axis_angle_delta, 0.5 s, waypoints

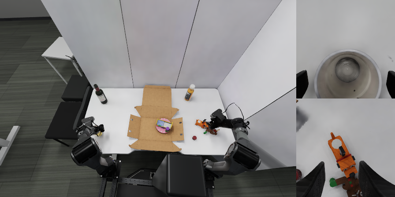R 303 -371 142, 44 31 -84, 57 -82 0, 41. L 239 458 84, 35 11 -93, 31 -95 0, 99. Camera -83 47 1022, 55 3 -84, 3 -100 -1

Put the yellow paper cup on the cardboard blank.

right position: 0.0 0.0 0.0; rotation: -0.58 -0.02 -0.82 0.1; gripper: 4.1
left position: 0.0 -0.1 -0.3; rotation: -0.14 0.15 -0.98 0.5; gripper: 8.9
